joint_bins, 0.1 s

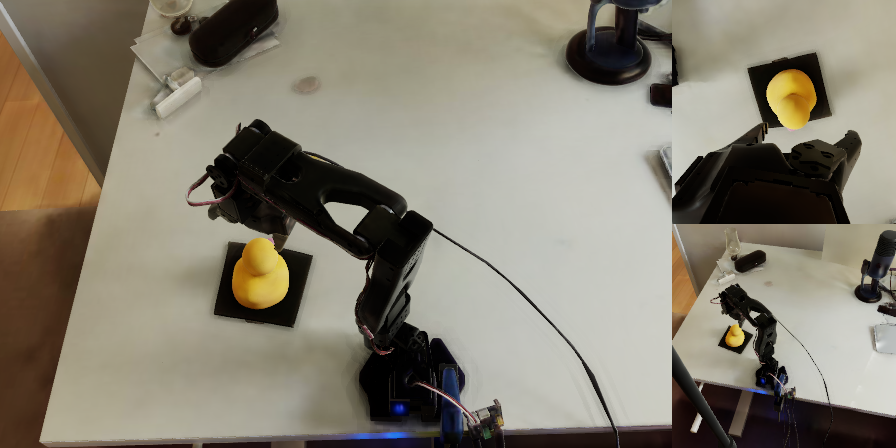R joints -58 -10 7 91 15, 102 159 95, 3 3 -100, 36 93 4, 69. Camera -260 14 659, 56 10 -83, 6 -100 -8

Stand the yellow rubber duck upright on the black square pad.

127 129 128 128 127 157
